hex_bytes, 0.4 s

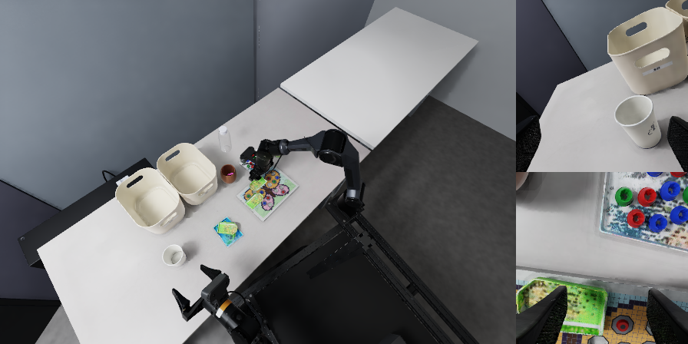R 18 928 537, -10 99 9, 62 -1 78, 64. L -196 774 71, -80 18 56, 57 48 66, 100. Camera 972, 1 86 50, 100 -1 0

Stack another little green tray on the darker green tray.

883A4980F7DB7EE9055B6800800800800800800000
